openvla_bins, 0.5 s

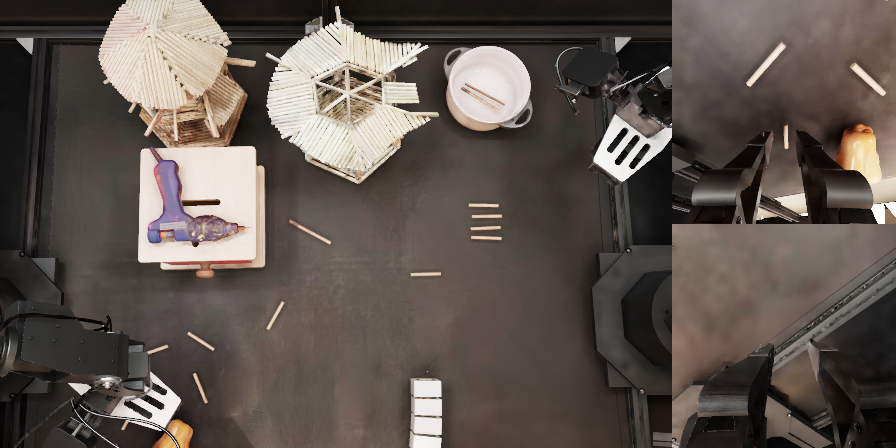R 358 -94 793, 1 18 98, 64 -76 13, 25. L -271 230 809, -17 45 88, 88 47 -6, 20. Camera 871, 1 -16 -99

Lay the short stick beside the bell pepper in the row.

128 128 128 128 128 128 113 124 137 131 128 128 128 79
